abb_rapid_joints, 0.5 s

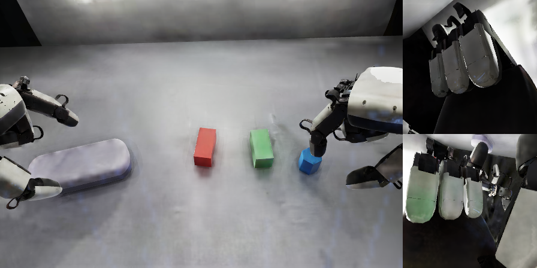R joints -45 -56 70 -38 43 -14, 399 -120 97, -29 47 -84, -73 -67 -12, 40, tips 17 100 81, 18 35 88, 22 76 16, 40 75 8, 57 72 -1. L joints 70 -44 58 -19 -58 40, 415 258 112, 3 -83 -56, 98 -10 20, 80, tips 29 -120 77, 32 -14 80, 18 -74 12, 32 -73 -2, 46 -74 -15. Camera 168 42 497, 58 4 -81, 0 -100 -5
T_ROB_R: MoveAbsJ [-45.5,-56.4,69.5,-38.1,43.3,-14.2], vmax, fine, tool0;
T_ROB_R: g_MoveTo 39.8;
T_ROB_R: Set_thumb [17.0,99.7,81.5];
T_ROB_R: Set_index [17.7,35.3,87.5];
T_ROB_R: Set_middle [22.3,76.0,15.8];
T_ROB_R: Set_ring [39.7,74.7,7.6];
T_ROB_R: Set_little [57.2,72.4,-1.0];
T_ROB_L: MoveAbsJ [69.9,-44.2,57.8,-19.0,-58.3,39.6], vmax, fine, tool0;
T_ROB_L: g_MoveTo 79.7;
T_ROB_L: Set_thumb [29.4,-120.4,76.8];
T_ROB_L: Set_index [31.7,-14.0,79.7];
T_ROB_L: Set_middle [17.6,-73.6,11.7];
T_ROB_L: Set_ring [32.2,-73.4,-1.7];
T_ROB_L: Set_little [45.6,-74.0,-15.1];

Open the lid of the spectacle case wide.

T_ROB_R: MoveAbsJ [-34.7,-63.3,67.1,-56.5,30.2,-8.9], vmax, fine, tool0;
T_ROB_R: g_MoveTo 36.8;
T_ROB_R: Set_thumb [16.9,100.2,81.6];
T_ROB_R: Set_index [17.6,34.7,87.6];
T_ROB_L: MoveAbsJ [75.8,-46.2,62.8,-27.1,-56.1,36.4], vmax, fine, tool0;
T_ROB_L: g_MoveTo 77.2;
T_ROB_L: Set_thumb [29.4,-120.5,76.8];
T_ROB_L: Set_index [31.6,-13.9,79.8];
